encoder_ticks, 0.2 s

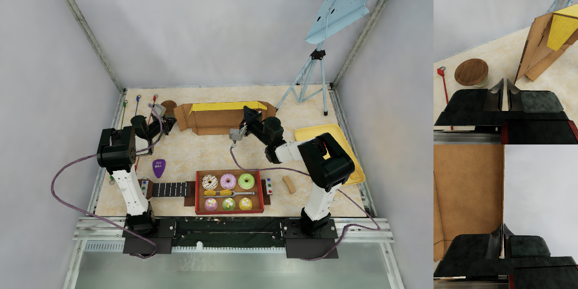R joints 26 103 43 58 -15 -91, 451 -79 184, 76 65 -5, 6 2 100, 3. L joints 7 117 48 58 46 5, 478 245 80, 76 -63 -14, -63 -78 5, 7. Camera -162 0 960, 50 4 -87, 1 -100 -4
2345,3221,2533,2704,1883,1013,3,2123,3381,2590,2711,2567,2108,7

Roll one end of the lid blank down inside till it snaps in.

2346,3225,2530,2696,1885,1010,0,2089,3358,2566,2726,2538,2093,7
